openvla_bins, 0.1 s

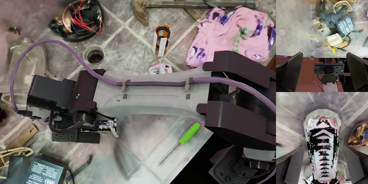R -114 63 728, -30 22 93, 4 -97 24, 77. L -270 214 389, -34 -10 94, 72 -67 19, 87. Camera 743, 0 -28 -96

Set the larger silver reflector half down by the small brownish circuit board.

128 128 130 129 128 129 107 128 128 128 128 128 128 255
